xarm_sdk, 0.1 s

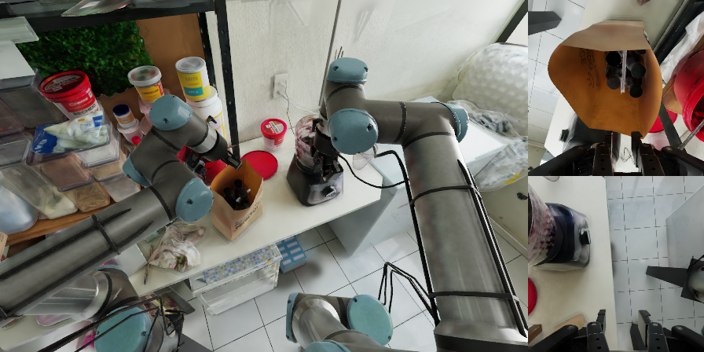R 344 -218 375, 0 -1 -100, -96 -26 0, 42. L 428 34 348, 34 -35 -87, 71 70 0, 26. Camera -102 -31 907, 65 -3 -76, -5 -100 0
right.set_servo_cartesian([343.8, -217.9, 374.6, 179.9, -0.3, -74.7])
right.set_gripper_position(403)
left.set_servo_cartesian([428.2, 33.8, 348.2, -179.9, 29.5, 134.7])
left.set_gripper_position(250)

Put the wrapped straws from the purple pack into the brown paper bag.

finish()
